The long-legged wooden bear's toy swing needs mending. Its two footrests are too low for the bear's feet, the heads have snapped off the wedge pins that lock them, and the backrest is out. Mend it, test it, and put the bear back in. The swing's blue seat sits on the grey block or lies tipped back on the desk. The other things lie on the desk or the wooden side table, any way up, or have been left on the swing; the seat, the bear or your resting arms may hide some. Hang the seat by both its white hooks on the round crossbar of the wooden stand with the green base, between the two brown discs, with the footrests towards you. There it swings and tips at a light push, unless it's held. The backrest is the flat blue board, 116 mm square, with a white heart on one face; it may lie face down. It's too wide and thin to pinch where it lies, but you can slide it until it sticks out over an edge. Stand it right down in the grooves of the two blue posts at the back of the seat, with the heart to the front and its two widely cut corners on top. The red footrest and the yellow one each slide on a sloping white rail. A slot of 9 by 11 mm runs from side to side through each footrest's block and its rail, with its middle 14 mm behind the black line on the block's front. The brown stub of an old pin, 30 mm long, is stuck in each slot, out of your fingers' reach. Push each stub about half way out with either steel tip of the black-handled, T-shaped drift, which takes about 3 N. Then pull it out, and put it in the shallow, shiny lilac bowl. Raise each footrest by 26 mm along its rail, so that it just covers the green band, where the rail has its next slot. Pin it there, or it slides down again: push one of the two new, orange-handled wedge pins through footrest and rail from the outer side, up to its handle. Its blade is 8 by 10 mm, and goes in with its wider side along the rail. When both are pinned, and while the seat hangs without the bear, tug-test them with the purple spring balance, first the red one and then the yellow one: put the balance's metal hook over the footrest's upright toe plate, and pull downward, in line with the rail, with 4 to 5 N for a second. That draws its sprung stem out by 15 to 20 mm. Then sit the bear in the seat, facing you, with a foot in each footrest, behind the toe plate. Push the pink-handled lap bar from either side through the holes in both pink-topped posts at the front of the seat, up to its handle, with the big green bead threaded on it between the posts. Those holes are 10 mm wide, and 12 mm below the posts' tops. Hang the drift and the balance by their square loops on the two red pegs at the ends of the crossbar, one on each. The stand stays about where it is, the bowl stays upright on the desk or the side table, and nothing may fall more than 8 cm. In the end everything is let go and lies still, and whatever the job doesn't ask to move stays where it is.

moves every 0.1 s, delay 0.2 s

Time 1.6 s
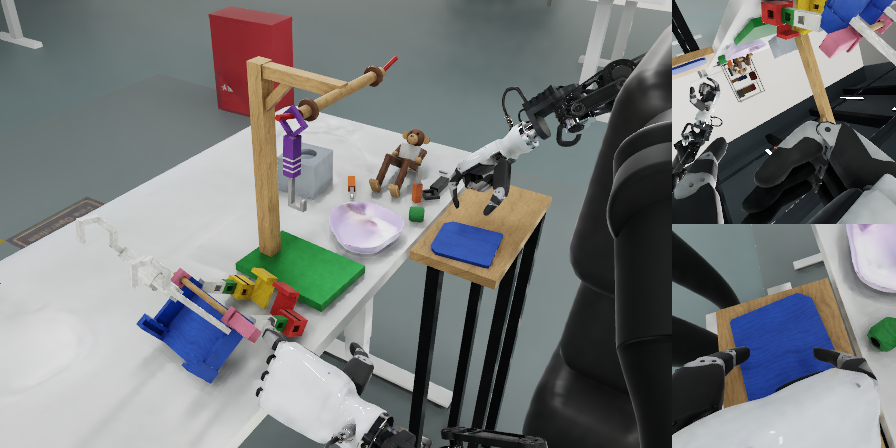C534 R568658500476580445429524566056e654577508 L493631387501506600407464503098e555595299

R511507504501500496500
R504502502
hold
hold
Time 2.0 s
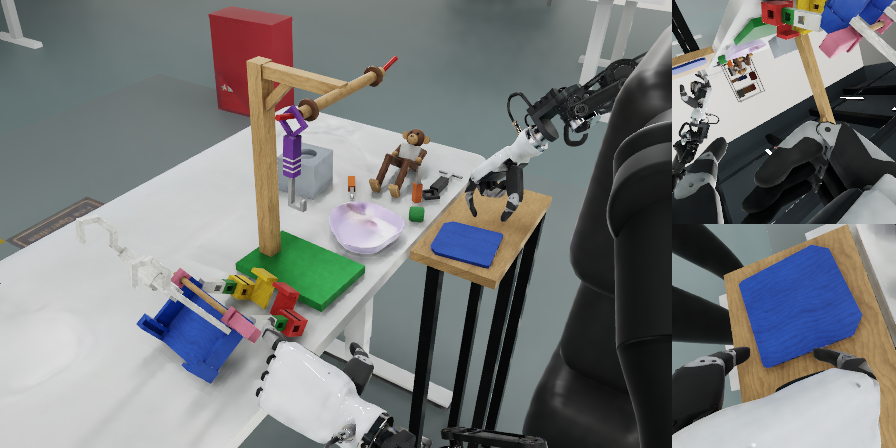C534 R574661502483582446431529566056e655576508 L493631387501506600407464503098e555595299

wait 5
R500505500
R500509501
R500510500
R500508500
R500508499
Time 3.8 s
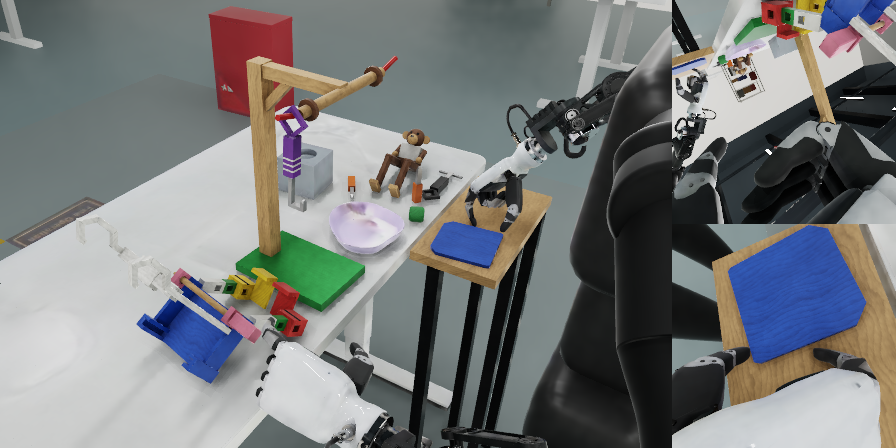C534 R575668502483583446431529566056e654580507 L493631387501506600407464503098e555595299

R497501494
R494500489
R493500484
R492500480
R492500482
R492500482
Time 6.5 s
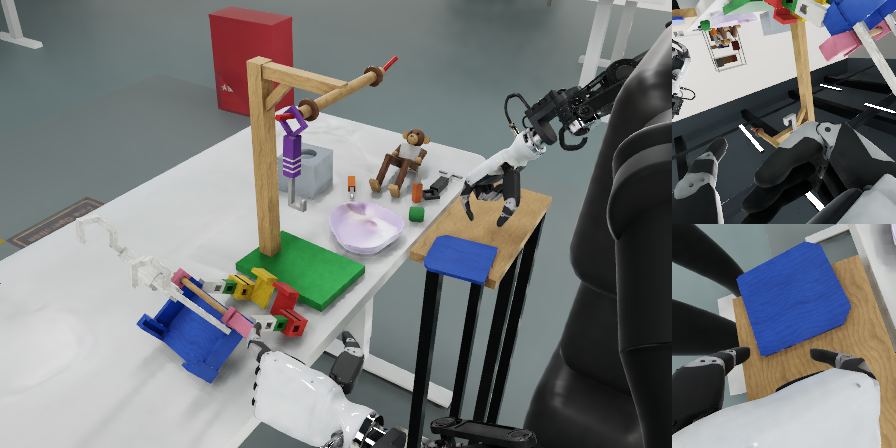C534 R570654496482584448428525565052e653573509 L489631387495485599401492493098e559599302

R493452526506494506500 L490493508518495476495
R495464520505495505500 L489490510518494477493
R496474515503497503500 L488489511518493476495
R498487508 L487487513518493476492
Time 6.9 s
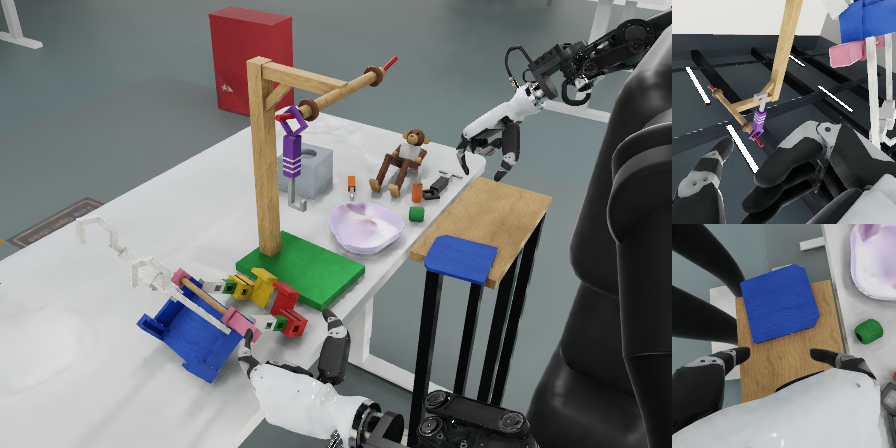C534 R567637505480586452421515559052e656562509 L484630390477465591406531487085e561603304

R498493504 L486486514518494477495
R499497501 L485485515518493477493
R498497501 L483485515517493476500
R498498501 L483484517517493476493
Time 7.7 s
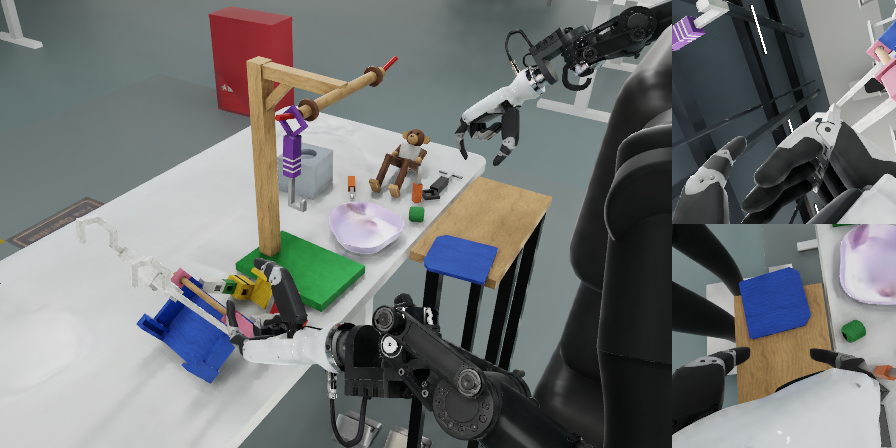C534 R567633507480586453420513559052e657559509 L470622399429463560454589500062e554611315

L479493505507491483495e432455483
L471492505509488477495e434458498
L466491509511485473500e441467513
L464490511512483471500e449476523
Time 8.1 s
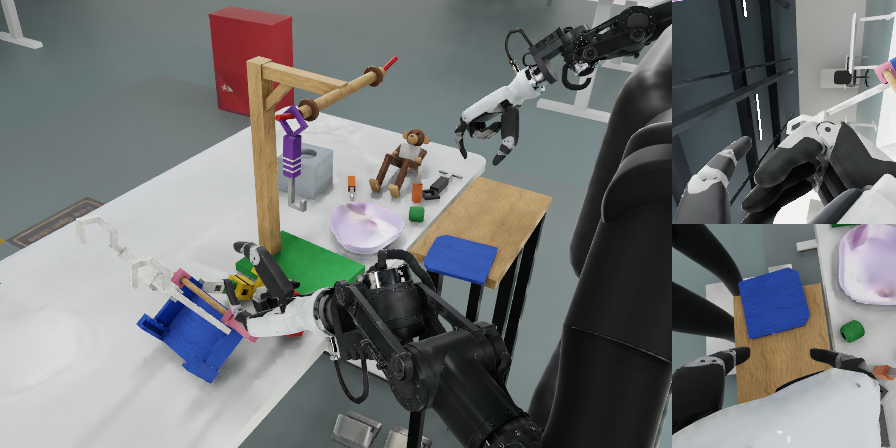C534 R567633507480586453420513559052e657559509 L466620405417473548476596513054e538605316

L464493512513481472500e459487532
L466495513513480473500e447455524
L472499512511481479500
L464491498506479487500e458438517
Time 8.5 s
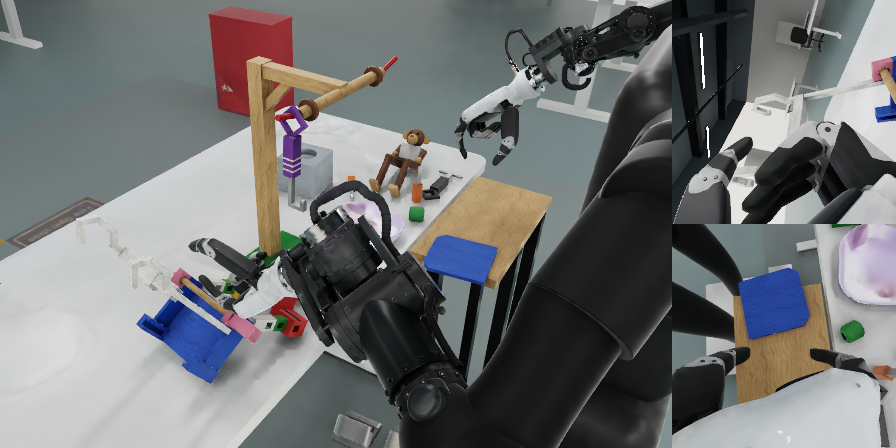C534 R567633507480586453420513559052e657560509 L458624410404505527513595527054e521594323

L468485498504484495500e475459516
L479487502504489498500
L491494502503495499500
L497497502
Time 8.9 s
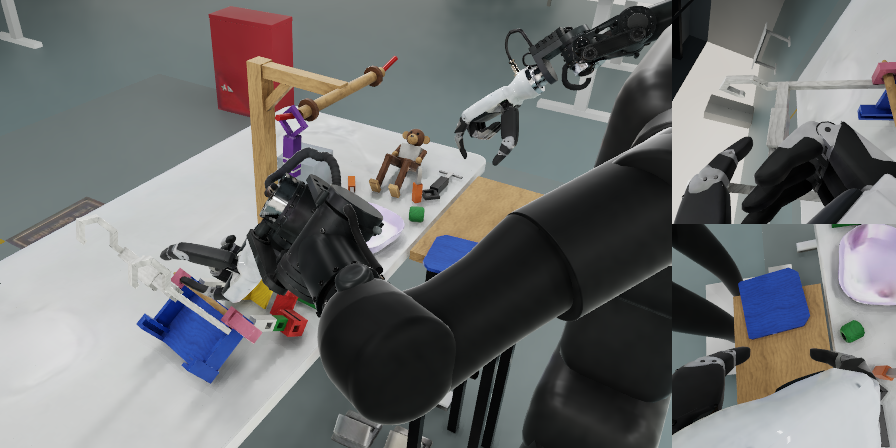C534 R567633507480586453420513559052e657560509 L448624409402519504519591537054e509579329

hold
hold
hold
L492502501
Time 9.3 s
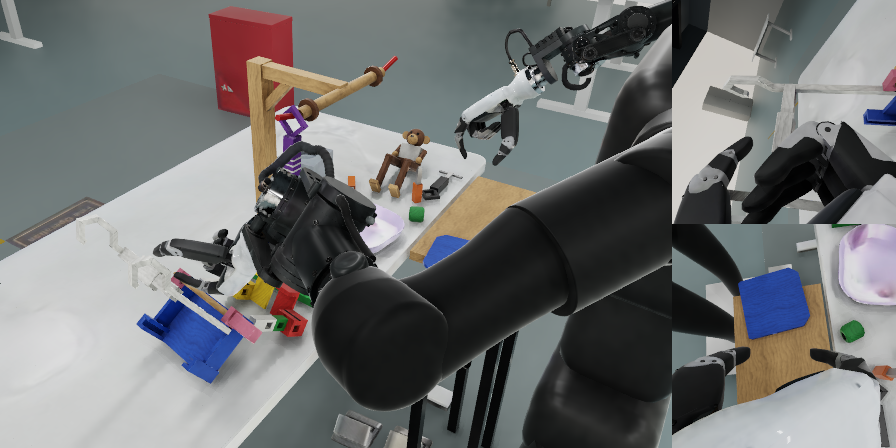C534 R567633507480586453420513559052e657560509 L447624409402519503519590538054e508578330

L484505502
L483505502
L486504503500500499500e495493509
L490503502e495491507
L490497503
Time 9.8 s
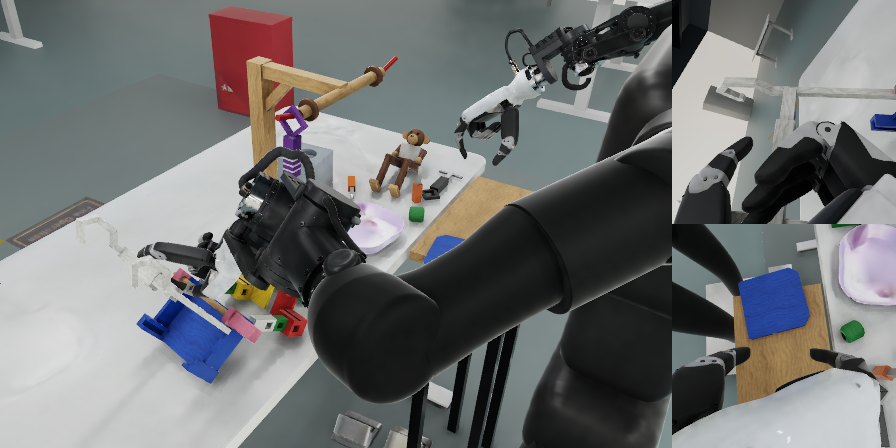C534 R567633507480586453420513559052e657560509 L442627409402520503520591537054e507578332

L495498502500500500460
L500500501500500500460
L501500501500500500475
L501501501500500500488
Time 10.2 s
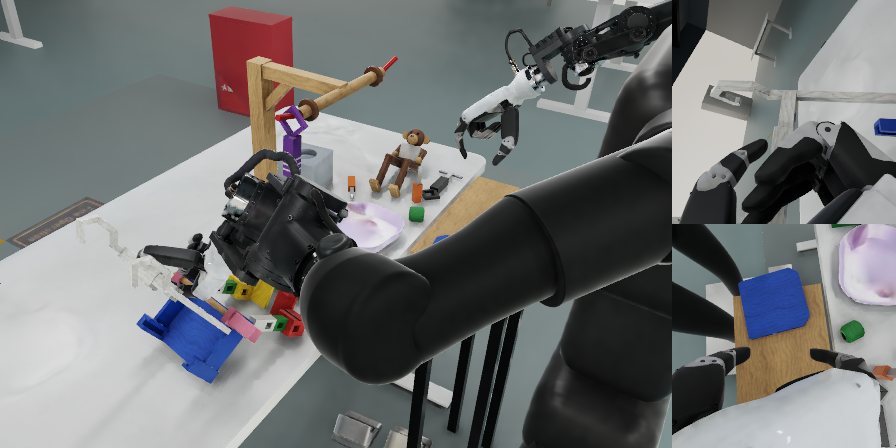C534 R567633507480586453420513559052e657560509 L439626410402520503519590538018e506577334

L500501501500500500488
L501501501500500500488
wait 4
L498495506498505502490
L495489511495510505490
L493484513493512507490
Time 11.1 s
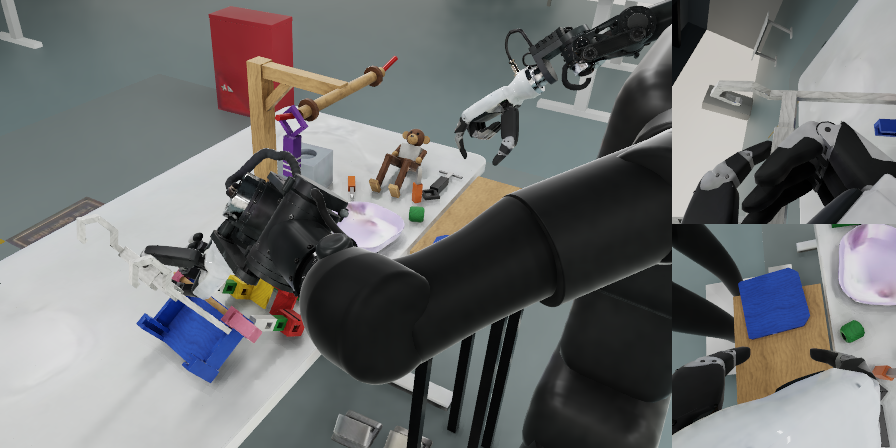C534 R567633507480586453420513559052e657560509 L439625411402519505519591537018e505576334

L492482513493513509490
L494482514494514509490
L496482513494513509490e496481504
L499483512495513510490e496480502
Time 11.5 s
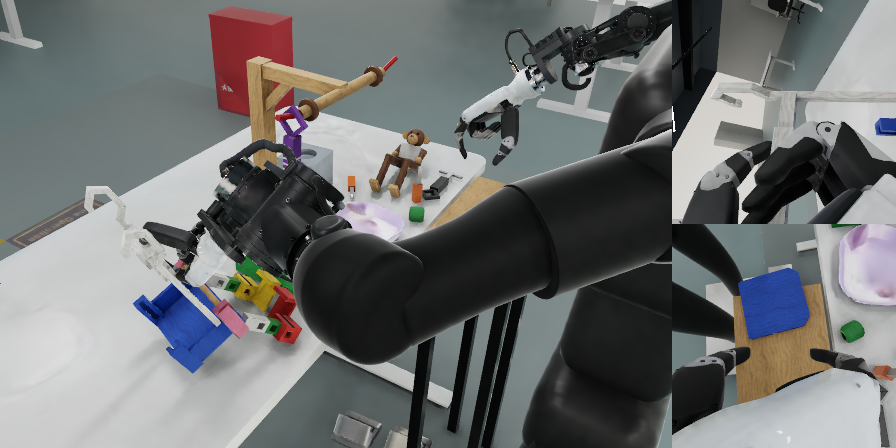C534 R567633507480586453420513559052e657560509 L438620418403509524515596525018e504573336

L499480511495514511490
L501481509496513511490
L503483509497513510490
L506485508498514510490
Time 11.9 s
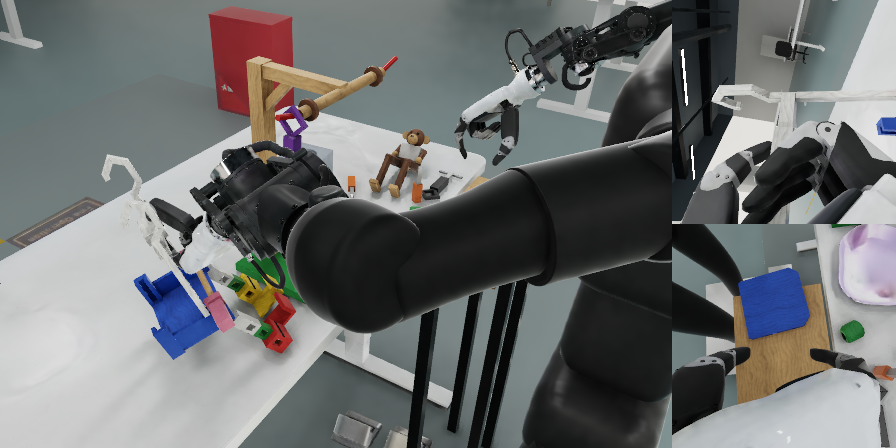C534 R567633507480586453420513559052e657560509 L439615423410499543506599515018e503568337

L507486506498513511490
L507483503498512510490e501484493
L507481501498511510490e502482492
L507474498499510510490
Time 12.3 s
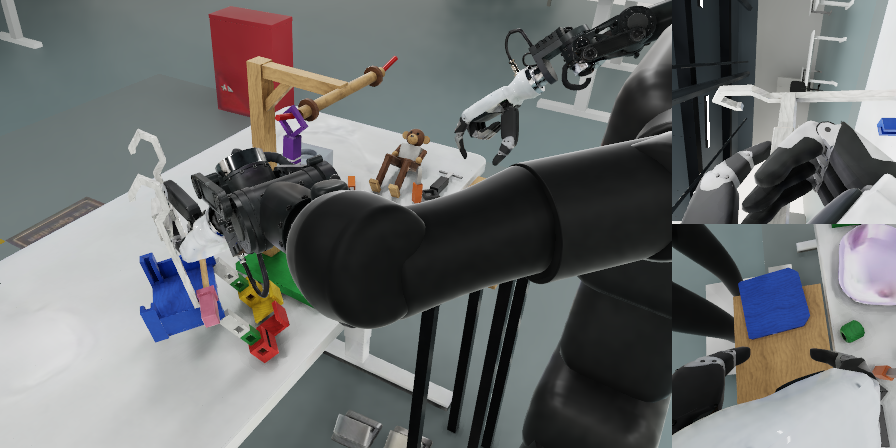C534 R567633507480586453420513559052e657560509 L444611427421489561496599512018e504564335

L510471497501510508490
L515477488501511505490
L518483480501511504490
L523489471501511502490
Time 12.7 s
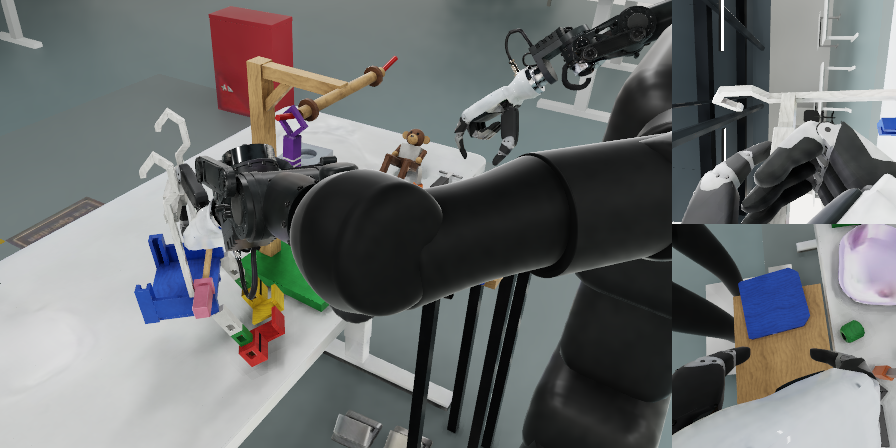C534 R567633507480586453420513559052e657560509 L450604427434483574488599512018e506559329

L527491466501512501490
L530494464500512501490
L531492465501511501490
L534493470501511500490
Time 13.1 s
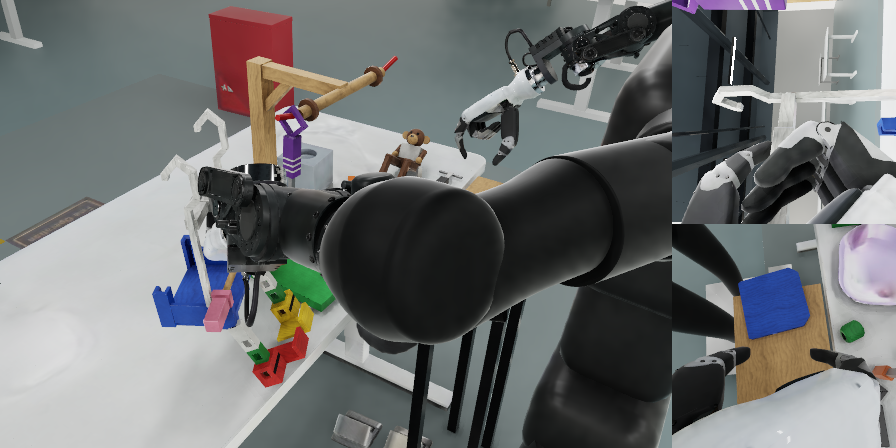C534 R567633507480586453420513559052e657560509 L463602416450482585489598514018e512554318

L535494473500511501490
L538494477500510501490
L540494480501510500490
L539494489501510500490
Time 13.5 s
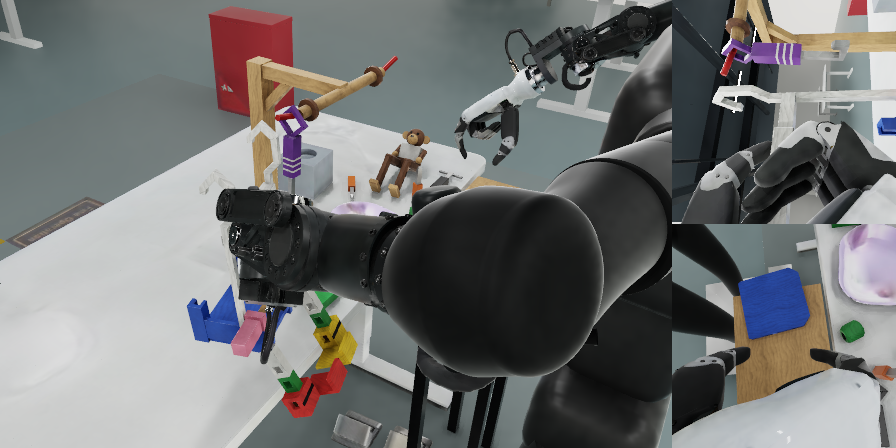C534 R567633507480586453420513559052e657560509 L479600406466482592492598516018e521550308

L536495496500509501490
L533494510501508501490
L531494520501507500490
L529494532501507501490
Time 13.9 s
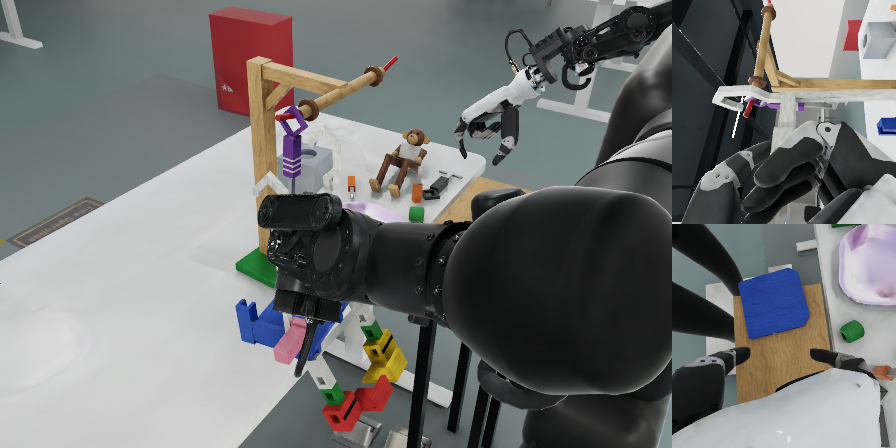C534 R567633507480586453420513559052e657560509 L495600405479482596494598517018e525548305

L529493539501508501490
L528492542501507500490
L527492542501506500490
L524492541502505501490e476518525
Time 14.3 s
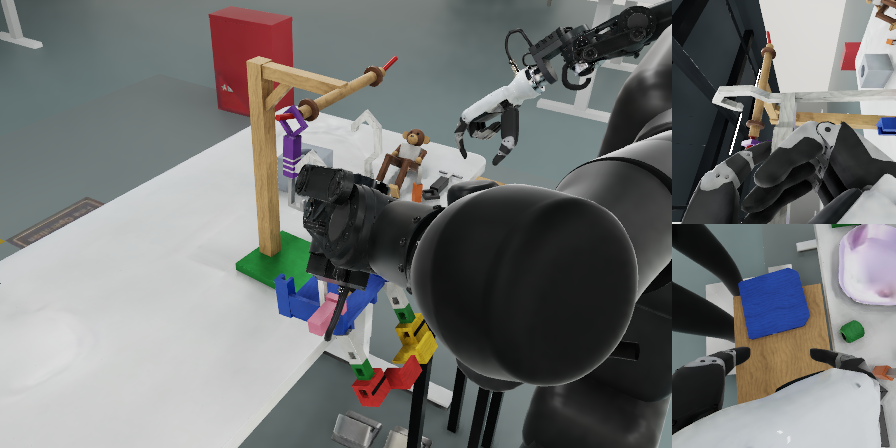C534 R567633507480586453420513559052e657560509 L506599418487483598496598517018e519550310

L521492541502504501490e476519528
L519499539500501498490
L518497540
L511490540502500501490
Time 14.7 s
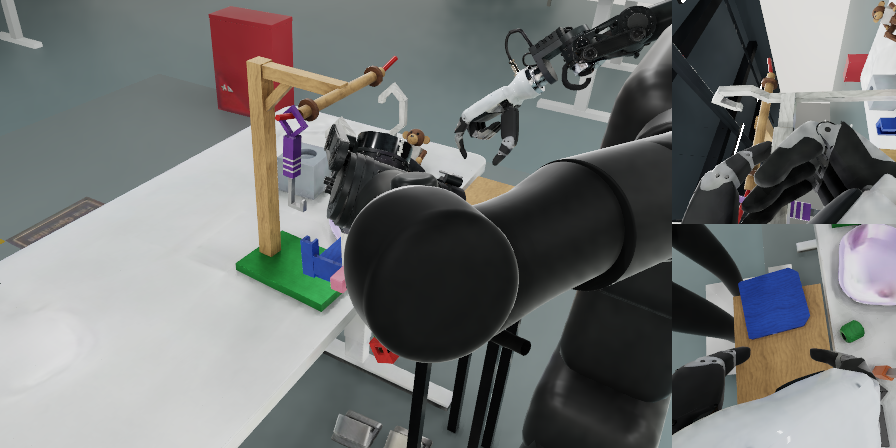C534 R567633507480586453420513559052e657560509 L513598434490483598497598517018e510556321

L505492537501499501490
L496492529501498501490
L491492523502498501490e493492522
L491494513e497490512
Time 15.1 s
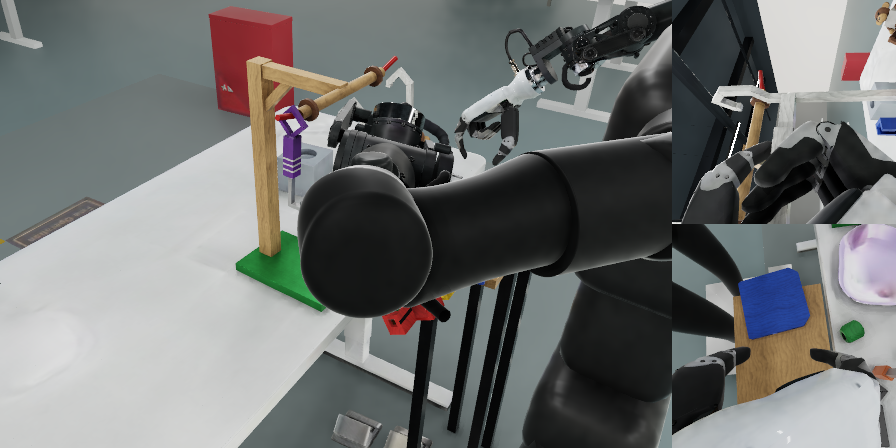C534 R567633507480586453420513559052e657560509 L515596447489482598496598517018e504559333

L496491506
L499493502
L499495501
L498496501
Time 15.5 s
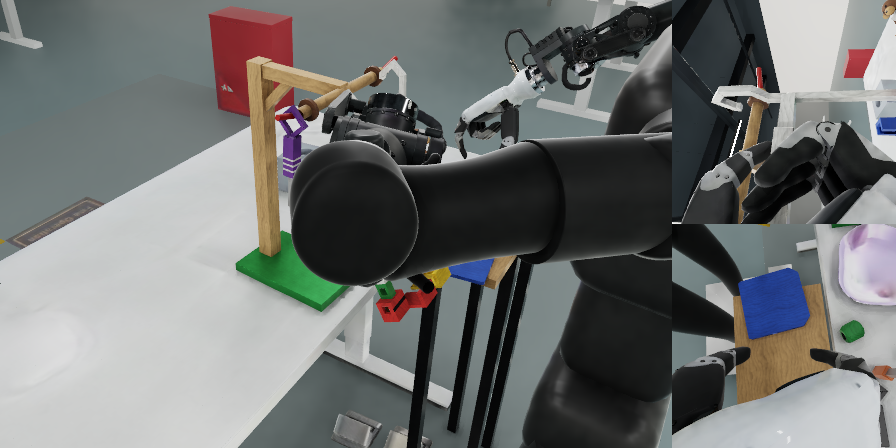C534 R567633507480586453420513559052e657560509 L514595450488482597495598518018e503557337

L498496501
L499496501
L499497501
hold
hold
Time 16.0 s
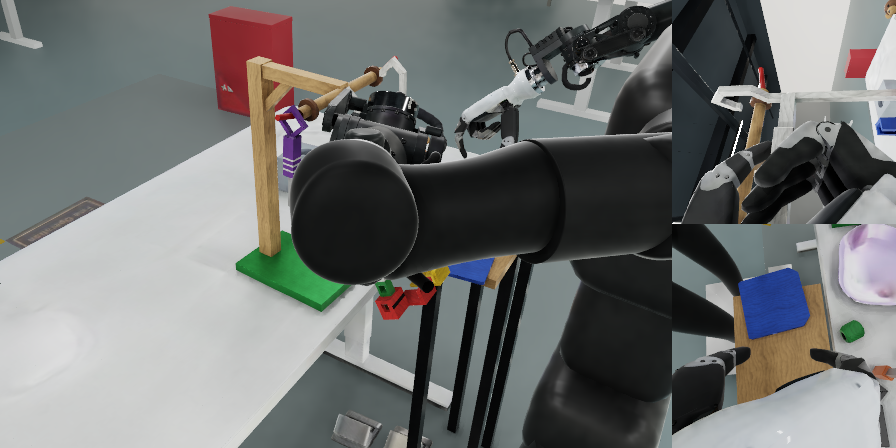C534 R567633507480586453420513559052e657560509 L513594451488481597495598519018e503557337

hold
L496498502500502503490
L493497503500505506490
L488498507500504504490
L486499510500502502490
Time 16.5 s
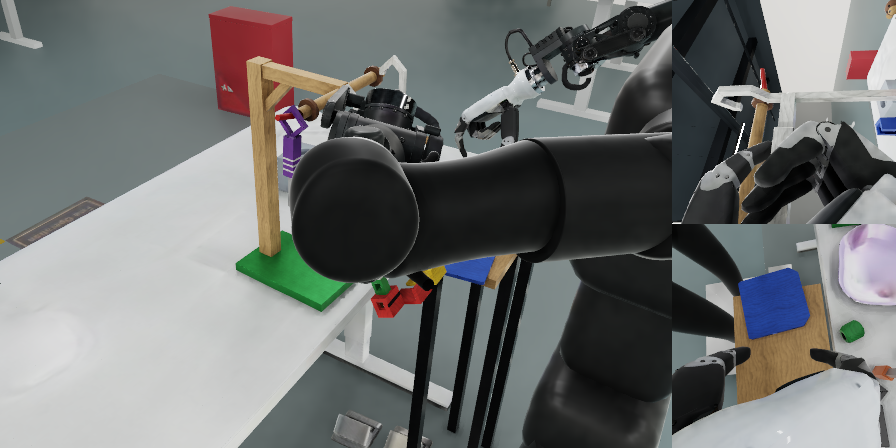C534 R567633507480586453420513559052e657560509 L512593451492480598491598519018e503557338

L485500512e498493513
L486502512e498493514
L489504511
L492509509
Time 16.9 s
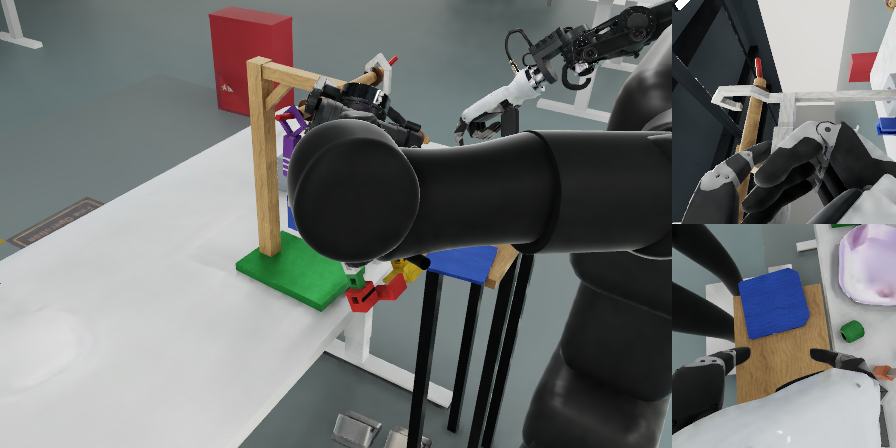C534 R567633507480586453420513559052e657560509 L505594455493480598490598519018e502555341

L496514505501501501490
L498513503502500502490
L499511501
L499508501500500501490
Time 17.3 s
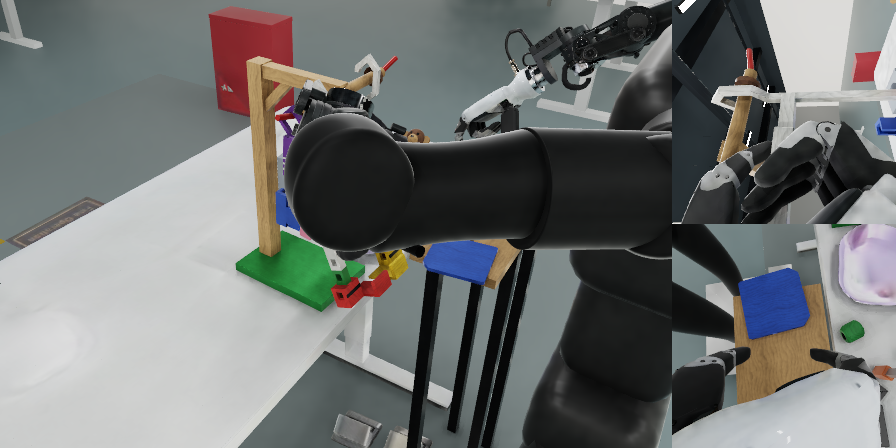C534 R567633507480586453420513559052e657560509 L502596458494477597487597522018e502556344

L500505501
L500503501
L501503500
L501503500
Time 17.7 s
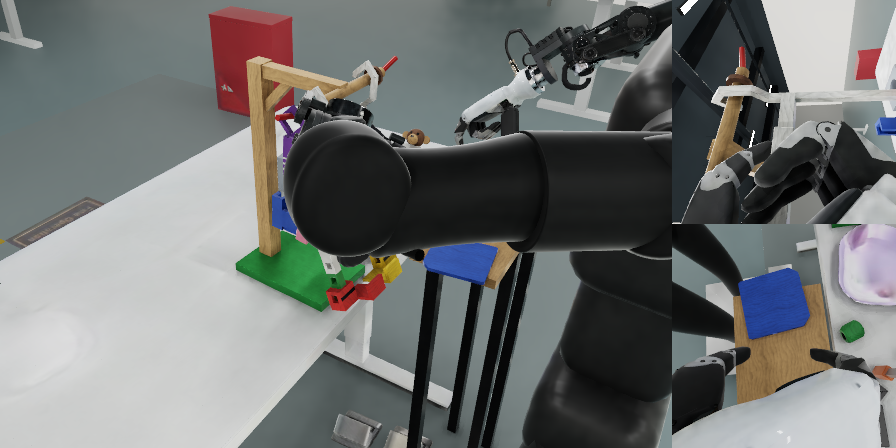C534 R567633507480586453420513559052e657560509 L502598458494477597486597522018e501557344

L502503500
L502503500
hold
hold
hold
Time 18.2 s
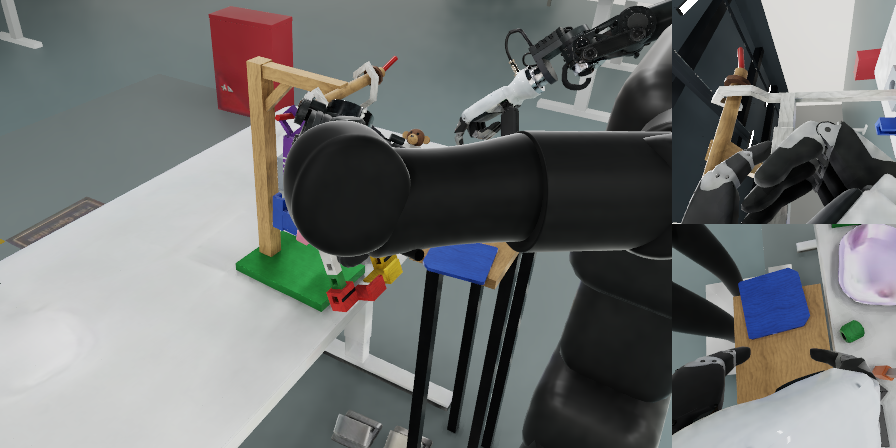C534 R567633507480586453420513559052e657560509 L502598458494477597486597522018e501558345

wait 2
L500502500
L500503500
L500502500500500500538
L500502499500500500538
L500501499500500499523
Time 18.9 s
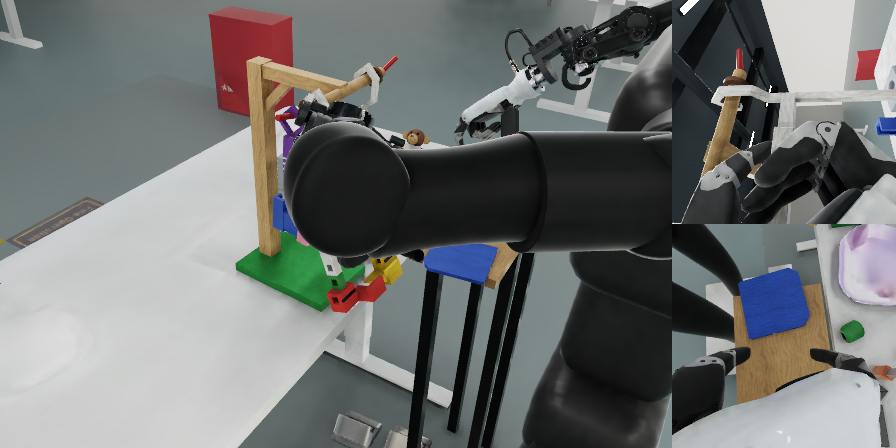C534 R567633507480586453420513559052e657560509 L502599458494477597486596522020e501558345

L499502499499500499506
L499502499
L498502499
hold
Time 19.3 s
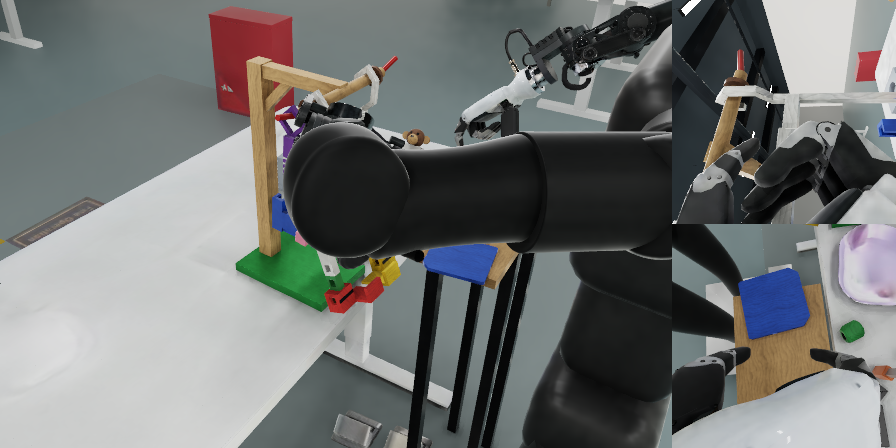C534 R567633507480586453420513559052e657560509 L502599458495476597487596523042e501558344

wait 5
L501502489
L502505478
L503509473
L504511472
L516524485499501499500
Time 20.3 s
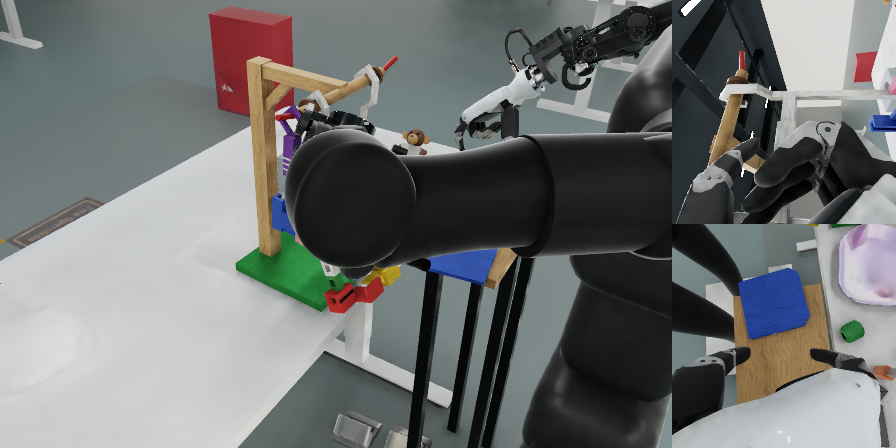C534 R567633507480586453420513559052e657560509 L503601452495477597487597522042e502558340

L526535498
L539544506498503497496
L545549508498504496500
L547551509498504496500e502544519
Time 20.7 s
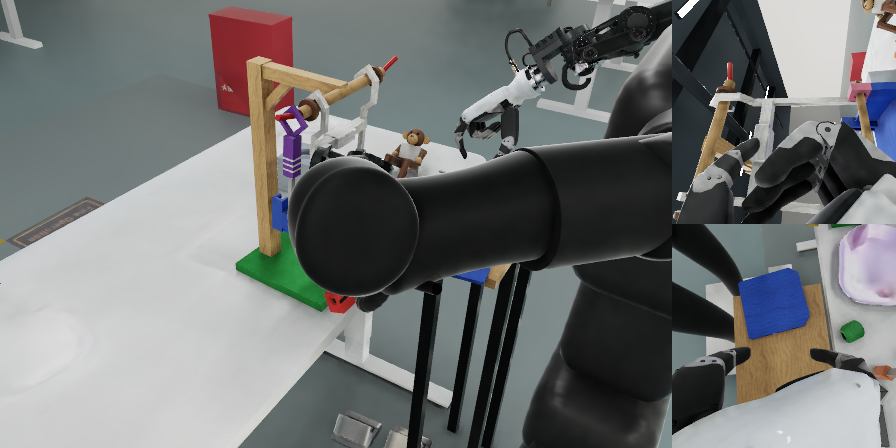C534 R567633507480586453420513559052e657560509 L511614449495479598487597520042e503565339

L547551508498504496500e506547519
L546553507498503495494
L546552507498503496494
L547549509498504496495
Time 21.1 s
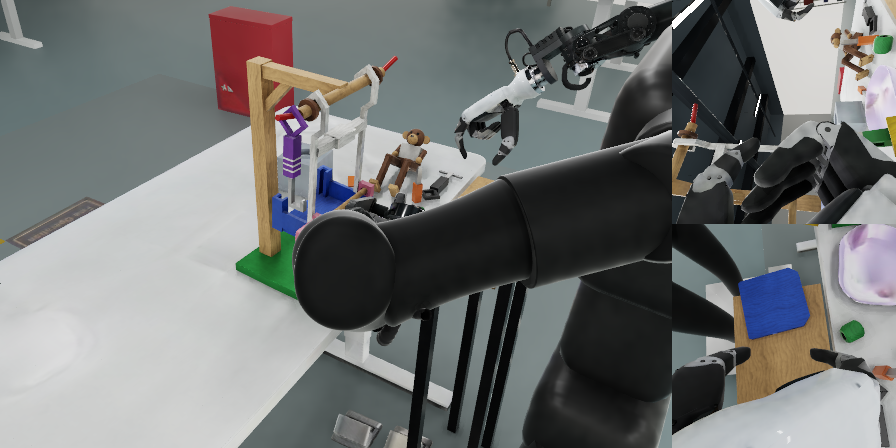C534 R567633507480586453420513559052e657560509 L528634452499482598491598518042e504580347

L547549509498504496500
L545548509499503497500e525543519
L546548509499503496500e530543517
L541542507498502496500
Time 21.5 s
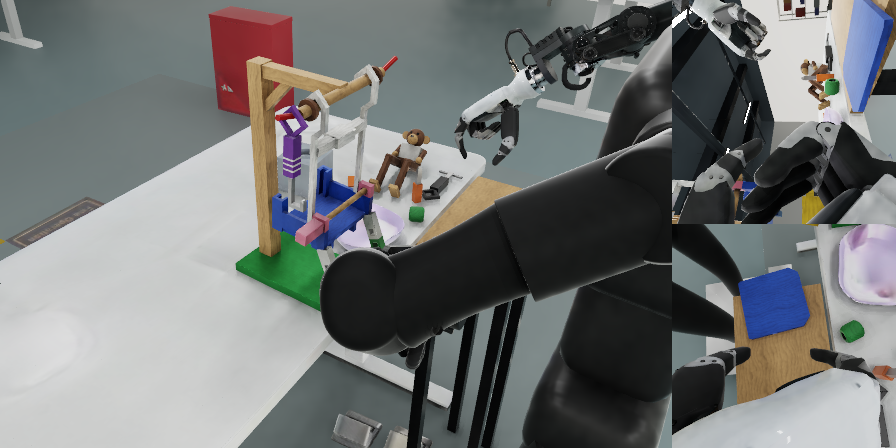C534 R567633507480586453420513559052e657560509 L544655454503485599494599515037e511595356

L536535506498502497500
L527524506500502498500
L521518505
L512509503
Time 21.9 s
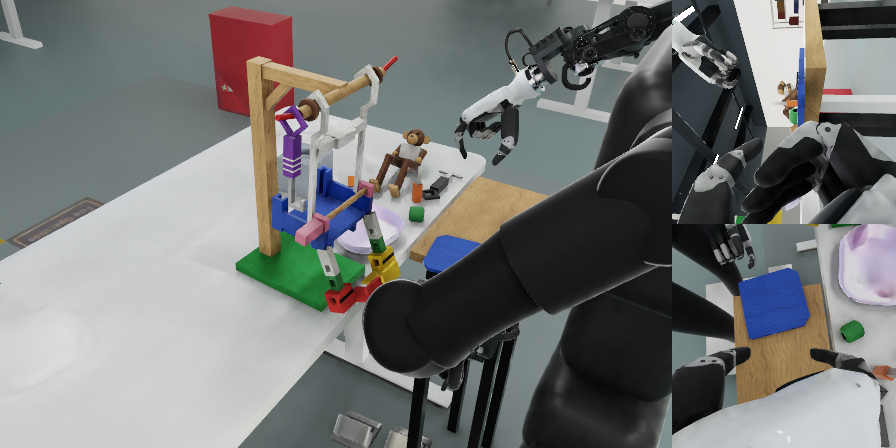C534 R567633507480586453420513559052e657560509 L556670457505487599498599513036e520606361

L506502501
L502499501
L502499501
L502499501
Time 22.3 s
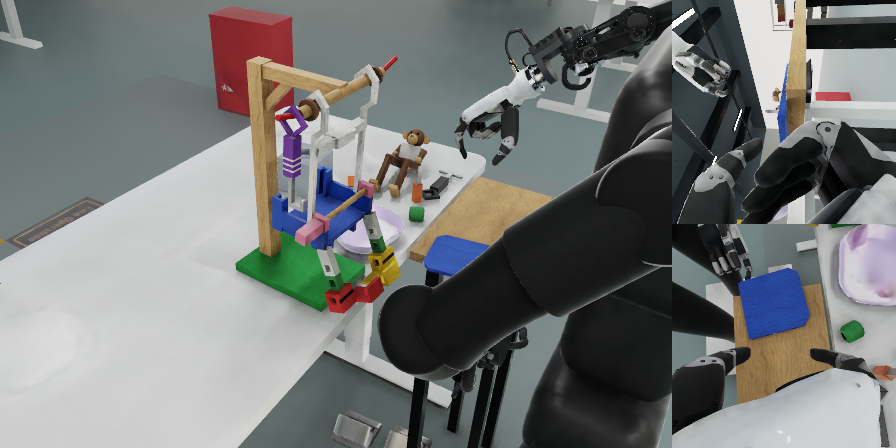C534 R567633507480586453420513559052e657560509 L560672457505487599499599513036e523609363

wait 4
L500499509500500499500
L501498518
L501496523
L502496521
L501497516
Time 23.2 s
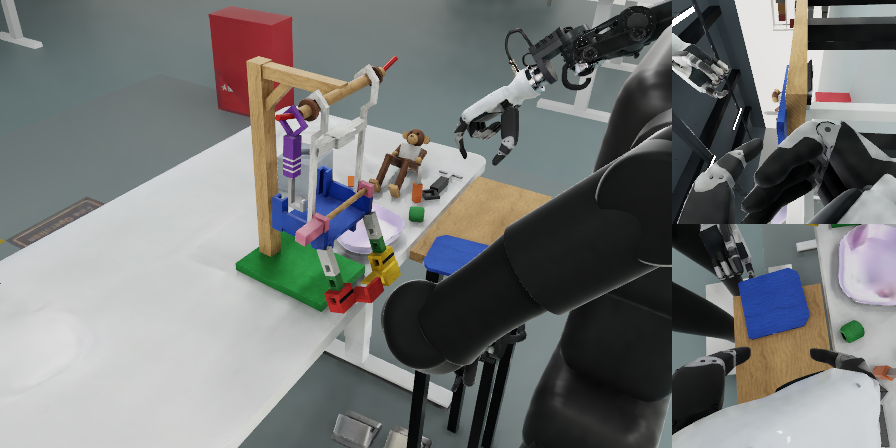C534 R567633507480586453420513559052e657560509 L560672462505487599500599513036e524609366

L500498511
L499499506499500500467
L499499503499500500467e502503498
L500499501500500500494e502503497
